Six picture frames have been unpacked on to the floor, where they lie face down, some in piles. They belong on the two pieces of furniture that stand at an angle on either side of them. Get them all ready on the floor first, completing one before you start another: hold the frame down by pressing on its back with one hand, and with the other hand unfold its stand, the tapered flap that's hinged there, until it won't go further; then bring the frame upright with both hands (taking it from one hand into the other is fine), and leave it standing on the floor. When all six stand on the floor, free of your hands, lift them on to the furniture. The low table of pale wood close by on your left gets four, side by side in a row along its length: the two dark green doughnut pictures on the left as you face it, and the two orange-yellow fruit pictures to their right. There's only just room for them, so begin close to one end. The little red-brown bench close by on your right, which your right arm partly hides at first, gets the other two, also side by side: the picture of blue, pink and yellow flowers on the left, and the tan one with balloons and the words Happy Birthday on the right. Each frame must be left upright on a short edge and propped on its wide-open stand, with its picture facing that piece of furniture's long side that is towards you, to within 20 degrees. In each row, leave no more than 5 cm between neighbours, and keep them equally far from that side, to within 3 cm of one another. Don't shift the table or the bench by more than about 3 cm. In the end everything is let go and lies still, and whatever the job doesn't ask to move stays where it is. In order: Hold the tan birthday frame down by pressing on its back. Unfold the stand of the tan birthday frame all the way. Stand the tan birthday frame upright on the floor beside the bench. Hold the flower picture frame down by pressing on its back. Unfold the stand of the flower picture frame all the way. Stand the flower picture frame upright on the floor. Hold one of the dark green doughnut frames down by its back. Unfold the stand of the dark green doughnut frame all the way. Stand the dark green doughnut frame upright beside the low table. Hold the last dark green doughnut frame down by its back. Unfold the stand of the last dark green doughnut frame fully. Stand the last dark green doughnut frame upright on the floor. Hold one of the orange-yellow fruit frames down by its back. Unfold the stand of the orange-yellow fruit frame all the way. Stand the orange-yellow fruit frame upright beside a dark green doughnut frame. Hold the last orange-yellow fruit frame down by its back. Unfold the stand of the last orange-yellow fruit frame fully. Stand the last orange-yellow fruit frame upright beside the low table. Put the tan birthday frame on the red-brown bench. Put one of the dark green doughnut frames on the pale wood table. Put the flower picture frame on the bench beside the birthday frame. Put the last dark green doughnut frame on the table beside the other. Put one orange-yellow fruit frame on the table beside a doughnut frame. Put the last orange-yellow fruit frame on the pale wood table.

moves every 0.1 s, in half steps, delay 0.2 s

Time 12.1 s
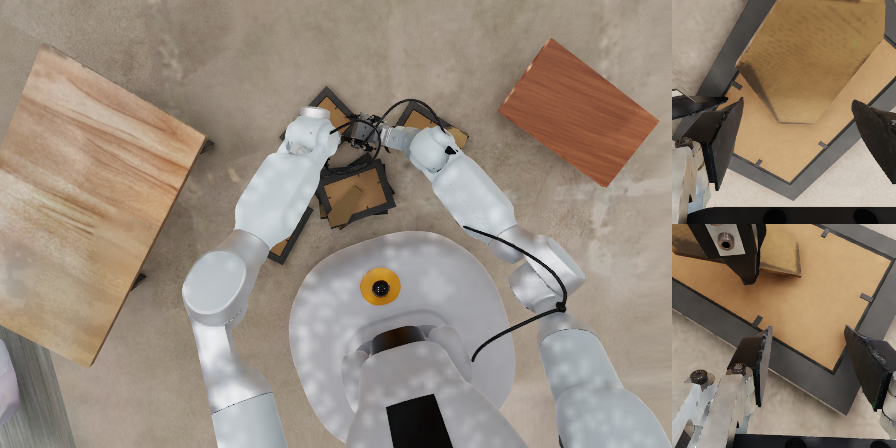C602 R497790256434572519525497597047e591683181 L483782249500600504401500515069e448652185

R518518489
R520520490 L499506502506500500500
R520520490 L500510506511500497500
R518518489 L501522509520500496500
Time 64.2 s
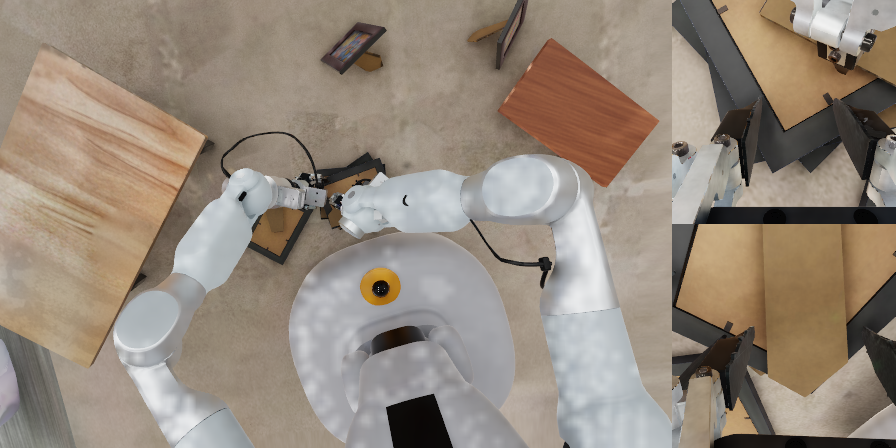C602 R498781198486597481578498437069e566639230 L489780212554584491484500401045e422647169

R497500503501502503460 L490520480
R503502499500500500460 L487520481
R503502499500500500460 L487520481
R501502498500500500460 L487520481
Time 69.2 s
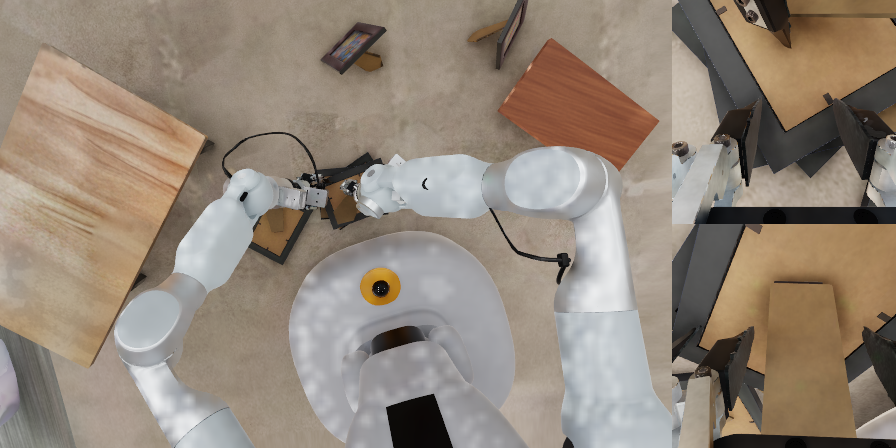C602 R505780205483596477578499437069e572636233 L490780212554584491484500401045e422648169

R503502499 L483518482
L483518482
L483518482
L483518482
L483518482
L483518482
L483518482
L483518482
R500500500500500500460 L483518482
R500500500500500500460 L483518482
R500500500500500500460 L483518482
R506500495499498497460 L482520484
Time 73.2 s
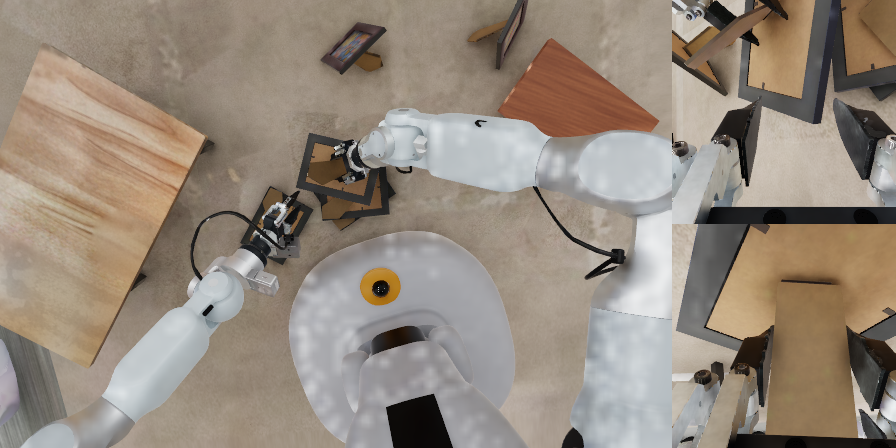C602 R489753229456586474527485405044e588627235 L472742211545568558504564423046e394625127

R441466582502542494490 L508506509542486501500e522568496
R439470581500542494490 L509510519544484501500e532584504
R439476581500544494490 L508508534544484501500
R439478581502544494490 L506506542546486502500
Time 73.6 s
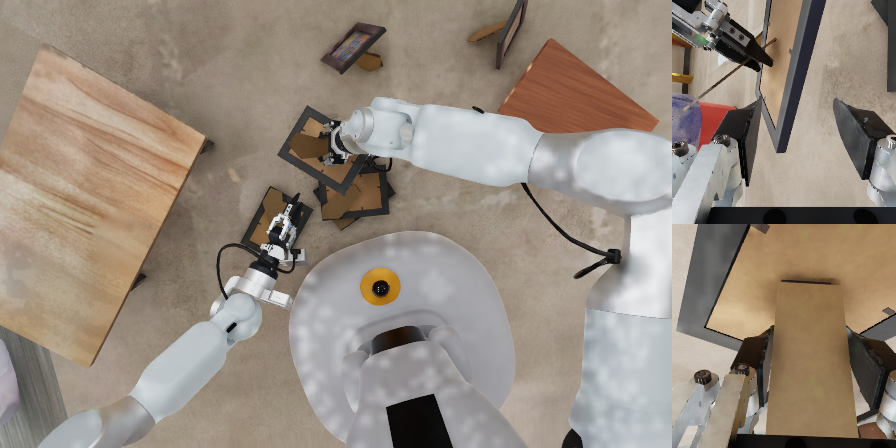C602 R481748243456589486497483402044e585627236 L473739213538544581511585449046e398635124

R451482562501532496490 L502506534533490502500
R465486545501522498490e463492503 L499510523520492504500
R480490529502512501490e477486505 L494504513510496503500
R490490524506504500490 L499506502
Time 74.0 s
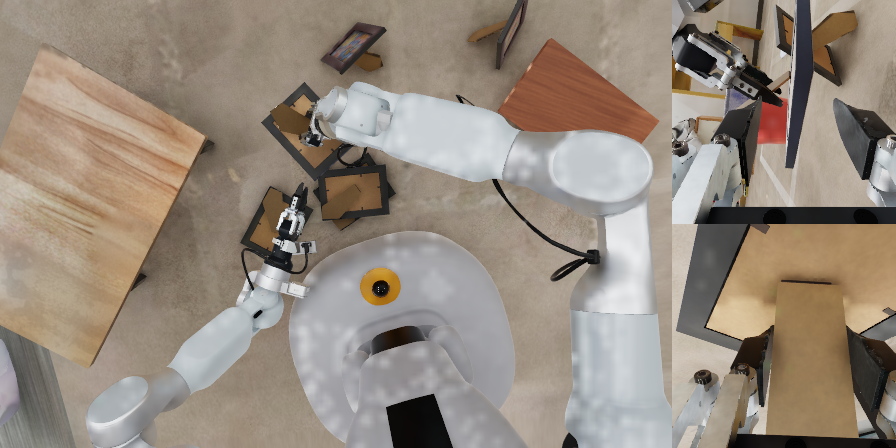C602 R472746254458591495471481406044e578630235 L475739220530520593514596475046e405650128

R496490520 L496504499
R493490515
R493490515
R495490517
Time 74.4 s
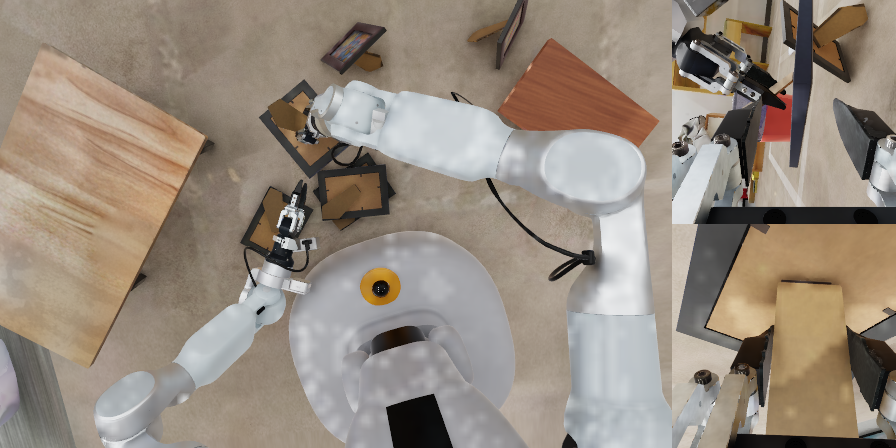C602 R471746255458591497468482407044e576629235 L475740221529518594513597478046e407652128

R494492513
R496494507
R497498503
hold
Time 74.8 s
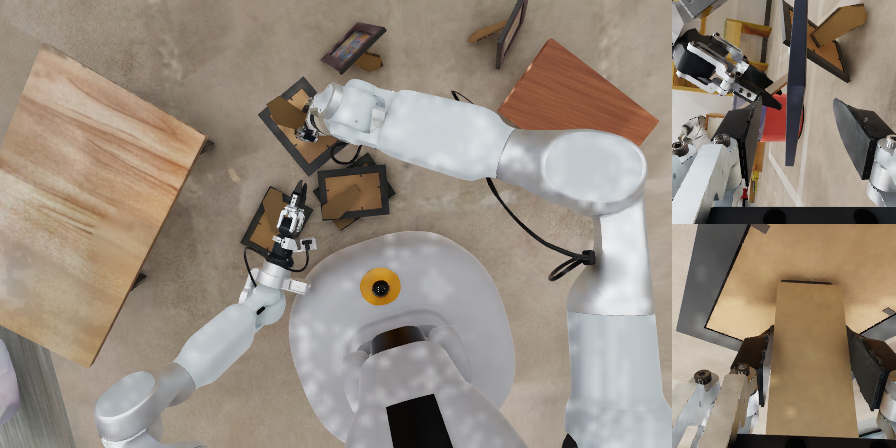C602 R471745257458591498467483407044e576629235 L475740221529518594513597478046e407652128

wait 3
L499500508496500501500
L498502518493502502500
L503498537491504501500
L508502547491504501500
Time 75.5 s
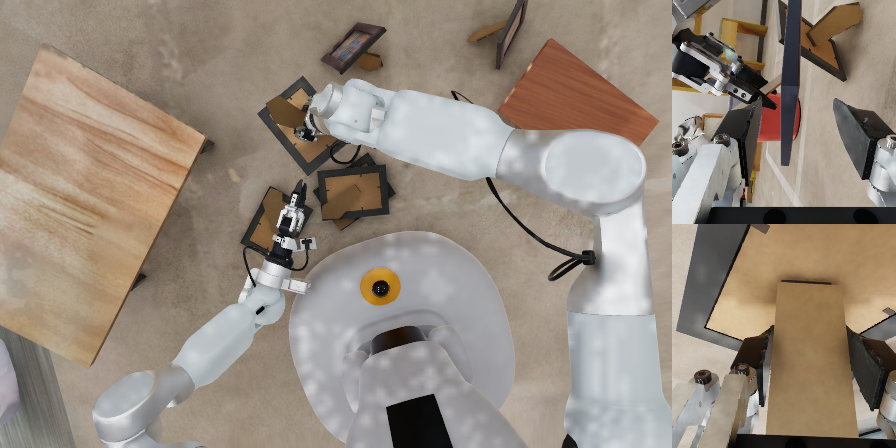C602 R470744257458591498467483407044e576629235 L474741222529520594512596476046e407652129

L515502547
L518504543
L511506531
L504504522
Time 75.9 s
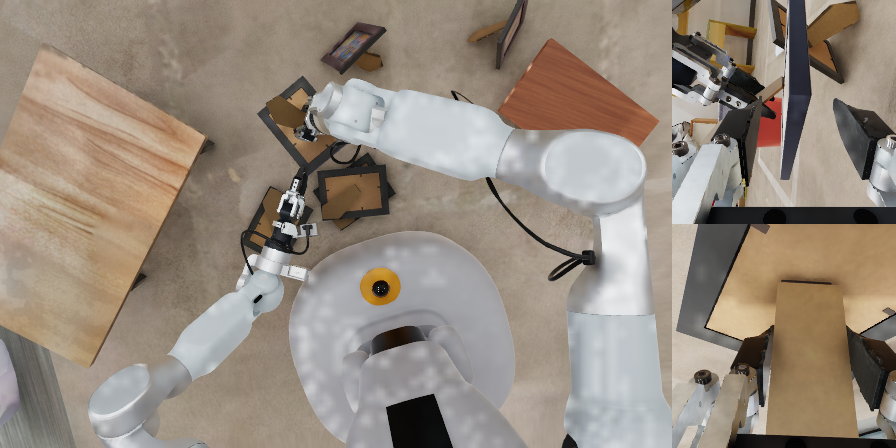C602 R470744257458591498467483407044e576629235 L476741230531524592511595471046e407651133

L503502509
L503500505
hold
hold
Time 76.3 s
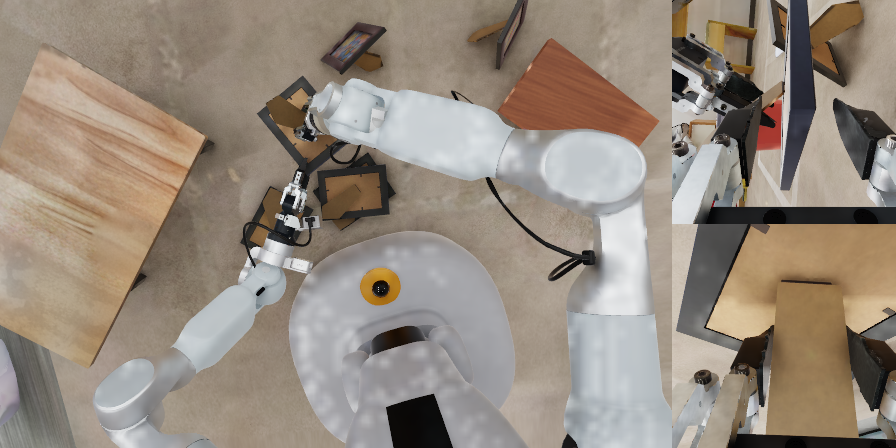C602 R470744257458591498467483407044e576629235 L477742233531524592511595471046e408652135

L501500503500500500460
L501500503500500500460
L499500502500500500464
L499500502500500500483
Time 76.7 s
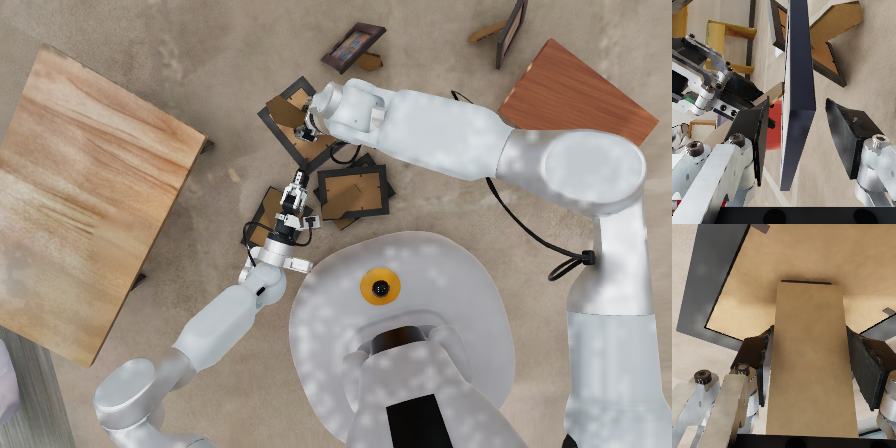C602 R470744257458591498467483407044e576629235 L477742233531524592511595471026e408652135

L500500500498500499487
L500500500498500499487
L498500499500500500487
hold
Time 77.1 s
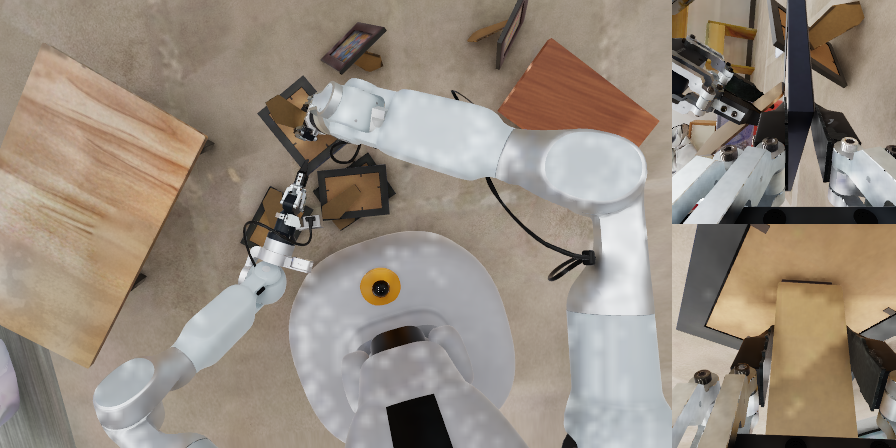C602 R470744258458591499467483407044e576629235 L477742234531524592511595471014e408652135

hold
R503496499
R505494497
R505494497
R505494497e491474508
R503496499e489474507 L498504499
R501496498 L496504501
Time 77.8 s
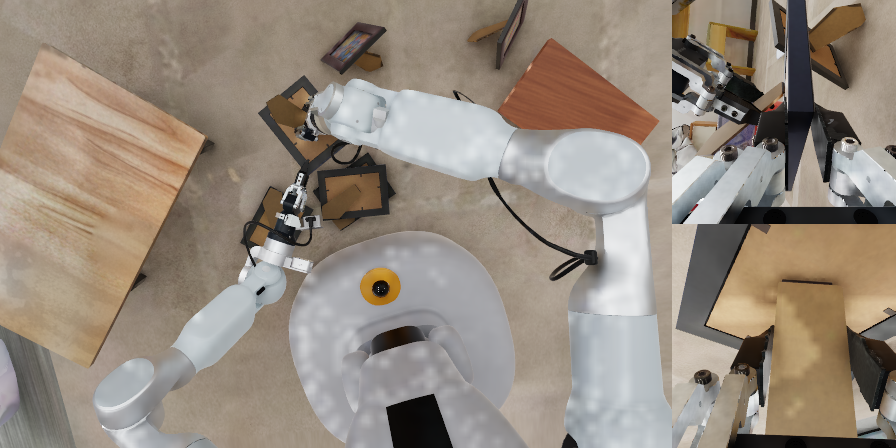C602 R471744258458591499467484407044e576628236 L478741234531524592511595472014e408652135

L496504499
L496504499
L496504499
L496504499
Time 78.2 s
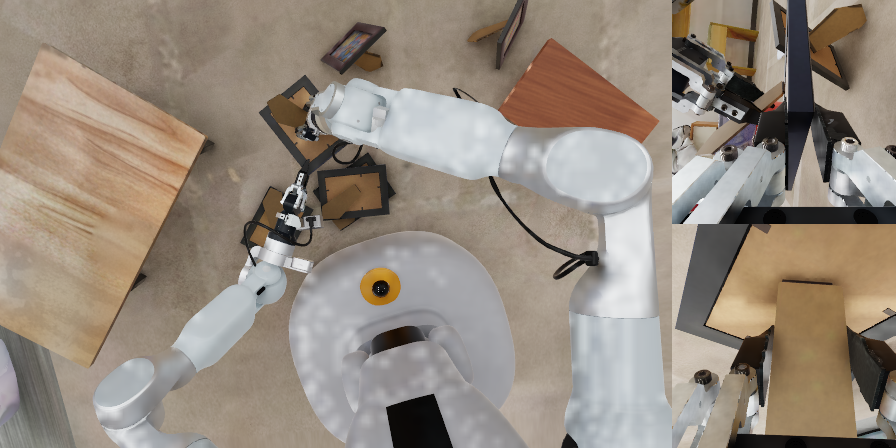C602 R471744258458591499467484407044e575625236 L478741234531523592511595472014e408652135

L496504499
L496504499
L496506499
L496506499
L496506499
L496506499
L496506499
R499500497500500500534 L496506499
R501500498500500500534 L496506499
R500500500500500500530 L496504499
R507506513503500499513 L510488503
R507506513 L510488503
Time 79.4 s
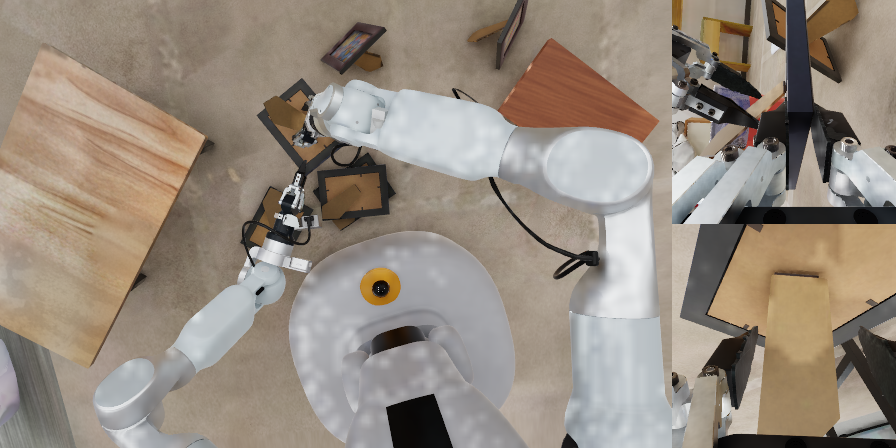C602 R470743256457590497468482407069e575625236 L476744233530526592510595470013e408652135

R506504506 L508490502
R503502503 L505494504
L503496503
L501496503
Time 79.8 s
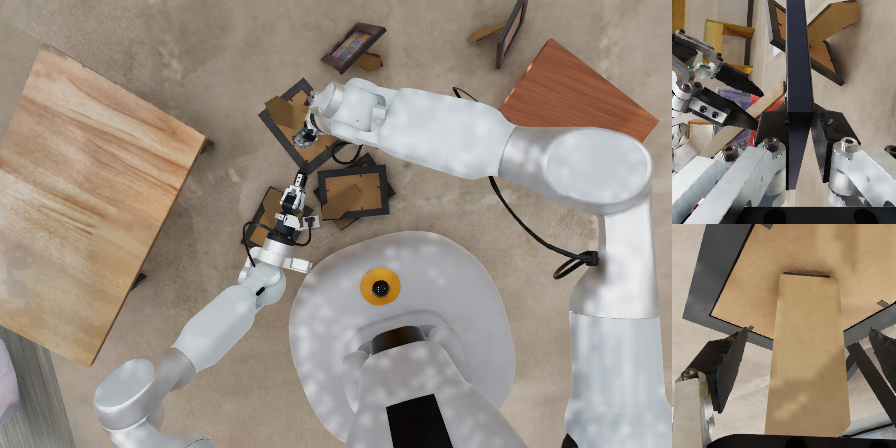C602 R471743257458591498468483407077e575625236 L477743233531525592511595471013e408652135

R502500501
R516468501 L497500501
R531436501e536438513
R540424498502494501500e539420515 L491502508501492490490
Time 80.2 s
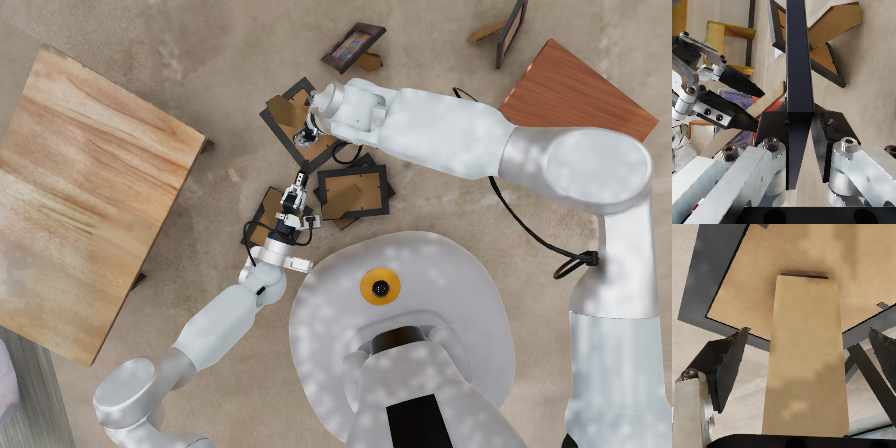C602 R472742257458591498468483407077e576624237 L478742234531524592511595471013e408653135

R545432495504486499500 L484502516504486482490
R544470480503478497500 L479508527507478473490
R539500475505472497500 L471510533507470464490
R539520464506468495500e492464504 L465512539504466459490
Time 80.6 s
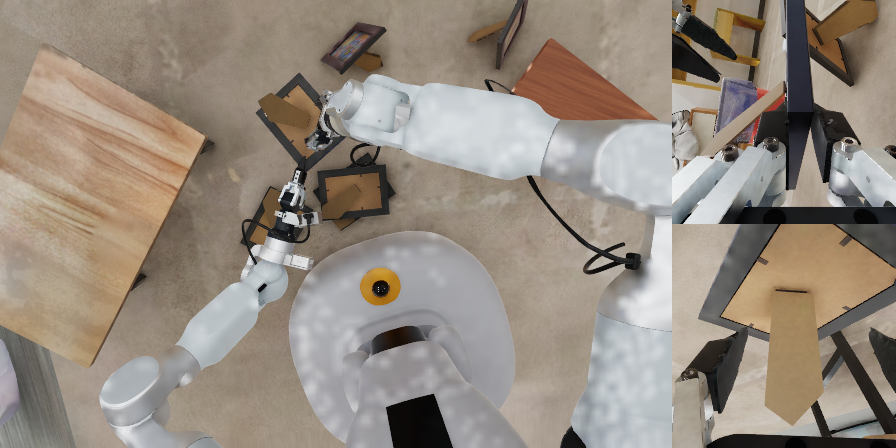C602 R479731255458591496474484405077e583612239 L475742236526519595522594475013e411656135

R544526461506468495500e486464504 L462510540503466457490
R546526462506464494500 L456508545501466456490
R549530457504462493500 L453504548500464454490
R544528459506464495500 L451502549500464454490
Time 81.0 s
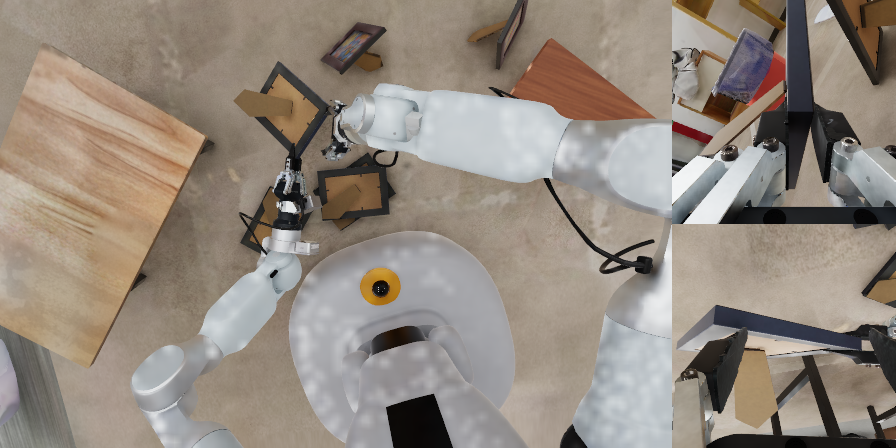C602 R487734249461592491496489401077e583606239 L469743244508511599555583486013e419665134

R544528459506464495500 L456504547500466454490e535532494
R545528458506464495500 L456506547500468454490e535528496
R543528457506464495500 L451504548500466454490
R544526455504464495500 L449502549498466453490
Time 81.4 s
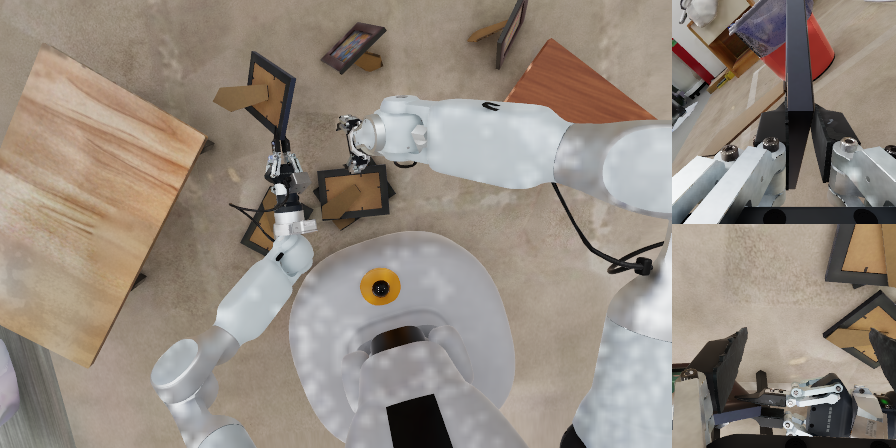C602 R496740241468594486523493403077e582604239 L459743255486512598581559504013e426671135

R543526457504462495500 L451502549500468454490
R544526459506464495500 L450500551500468454490
R542526459506466495500e496504501 L448500551500468454490
R537524461506468495500e498508499 L443496553502466453490
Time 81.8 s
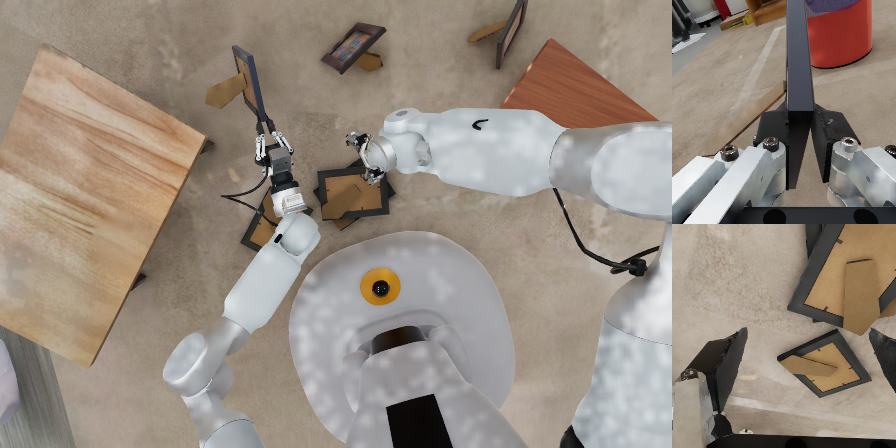C602 R505746233475595482548496412077e580602240 L448745264468522592592529526013e431674137

R533522462503472497500 L441498553502466453490e529512520
R529518469501478498500 L439498552502468454490e529510522
R522514476501484498500 L436502549500466454490
R514510483501490498500 L435506547502468454490
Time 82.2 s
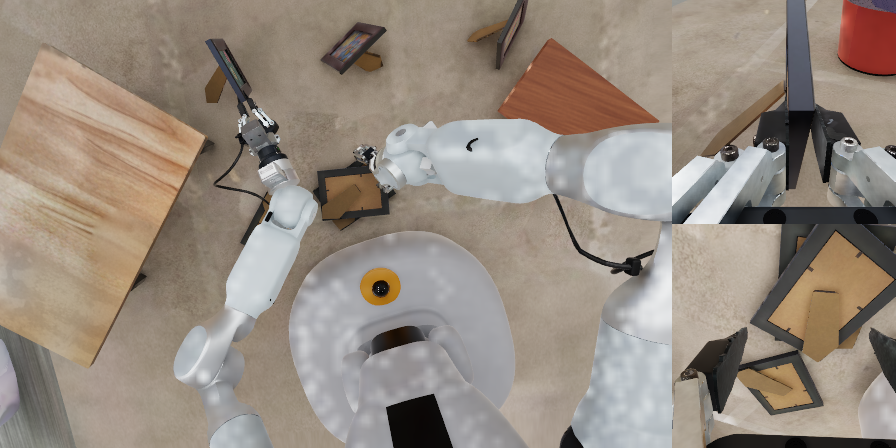C602 R512750226481596481566499425077e579603240 L437745274456535582587497548013e436676142

R506506487 L438502550503470457490
R502502494e511510499 L453516536501478469490
R499502496e513510500 L466524527502484480490
R497500495 L488532511499494489490
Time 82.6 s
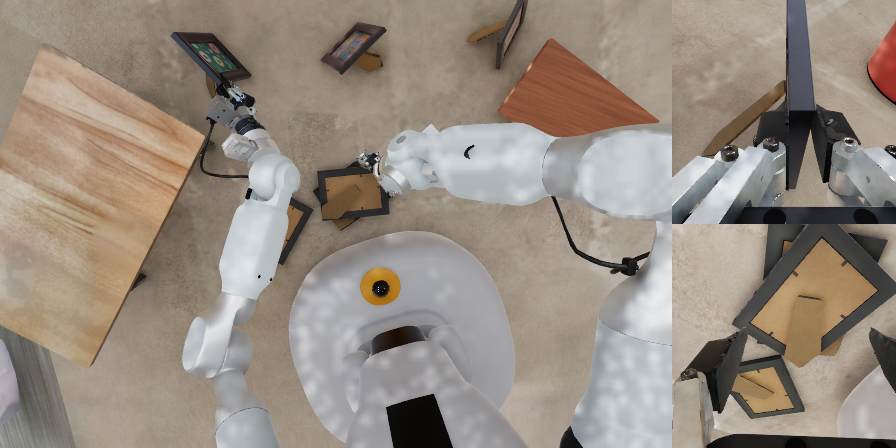C602 R515752224483597481570498429077e578603240 L424747283452550572569472566013e441676148

L496528505
L500520500
L503514497
L505508497
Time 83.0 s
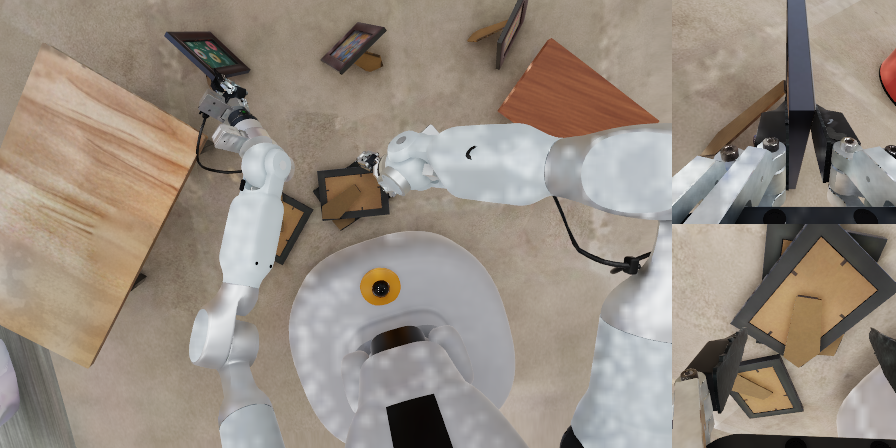C602 R514752224483597481570498429077e579604240 L421753285452554569564468570013e444676152

L505508497
Re511508499 L506506500
Re511508499 L506506500
L506506500
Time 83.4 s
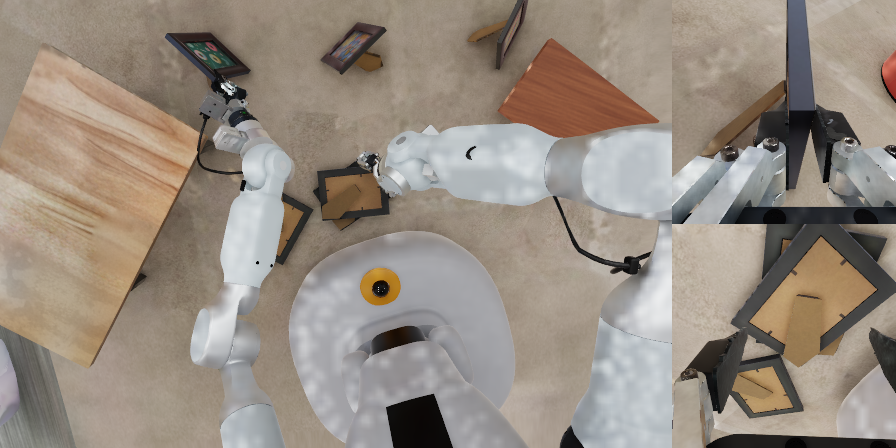C602 R514752224483597481570498429077e579604240 L421753285451553569564468570013e445676152

L506506500
L506504500
L504504499
L504504499
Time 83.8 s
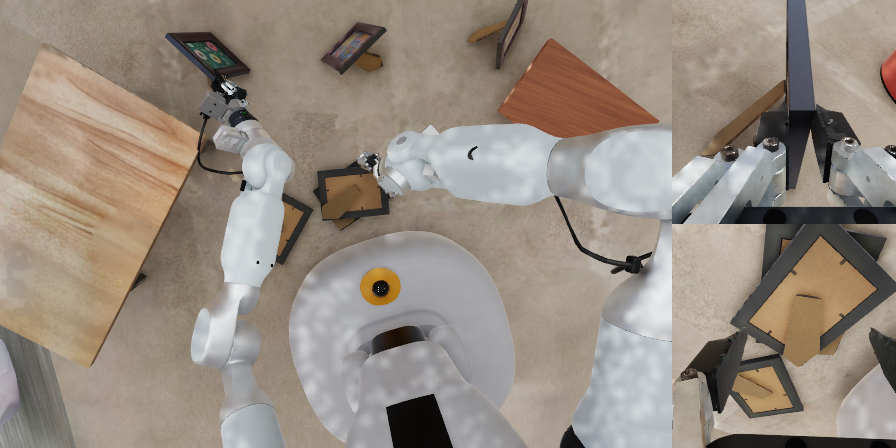C602 R514752223483597480570498429077e580605239 L421754285451553569564468570013e445677152

L504504499
L503504499
L503502499
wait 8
R488502505494506506469 L499502497500500500540
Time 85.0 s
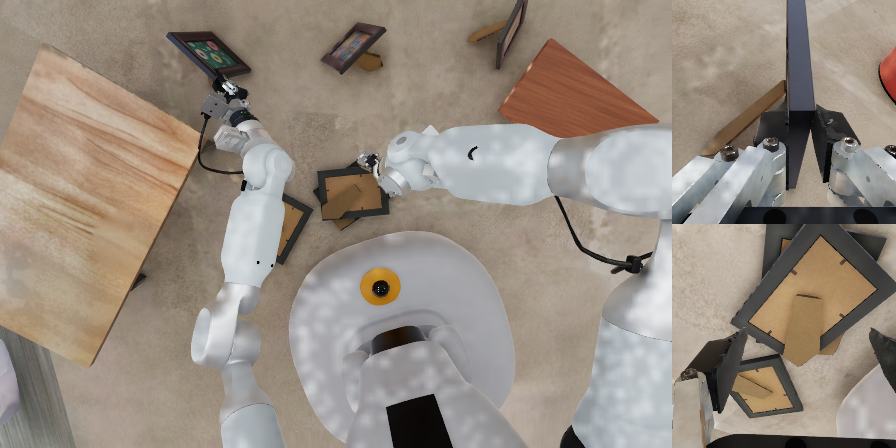C602 R514752223483597480570498429077e581605239 L422754285452553570564467569013e445677152

R476504509488514513469 L499500497500500500540
R460508521479526521476 L497494501502500501540
R446510525470534528492 L494484505502500501531
R449512530468538528500 L495470496502500501518
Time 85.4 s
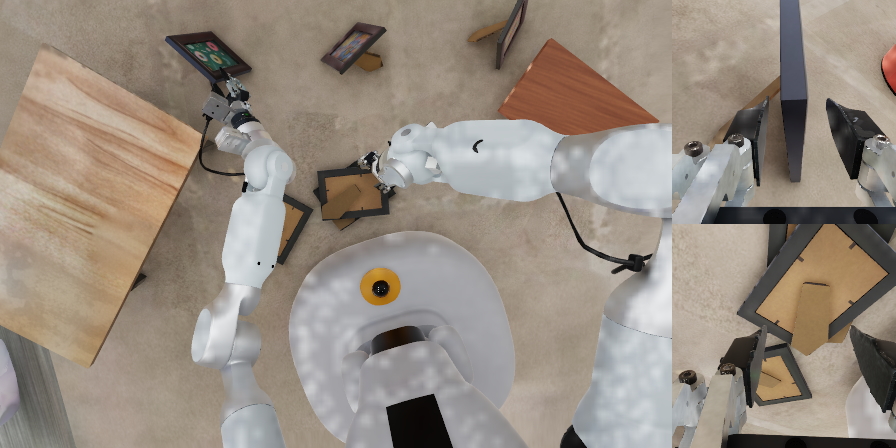C602 R510752224475593475566498425051e583609239 L422755284452554569564468569043e444677152

R458514527467540525500 L495458488502498501509
R460512521467542523500 L499450483
R465512518466542521500 L501444484
R470510514465542518500 L500446485502502501500
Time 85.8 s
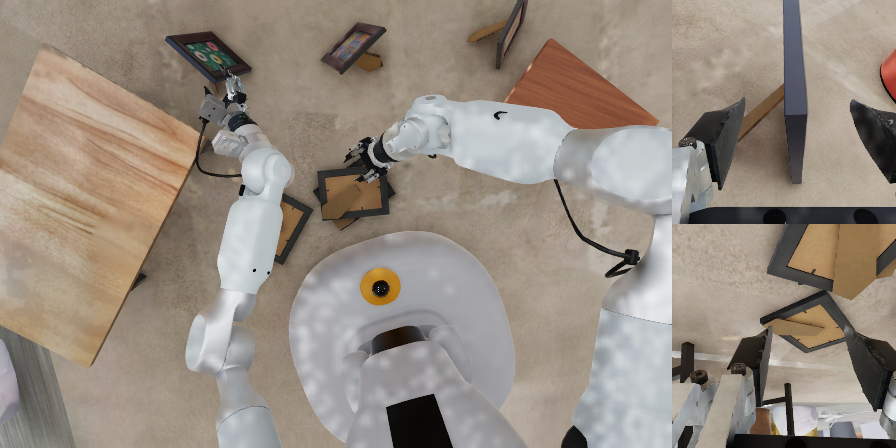C602 R499752228449578464545489412047e590621236 L422750282452554569564468570067e441676149

R474512517465542516500 L502452488
R477510514464542514500 L519452493499512502500
R479512512465542512500 L535450496494520505500
R482512511466542508500 L556444501489532507500
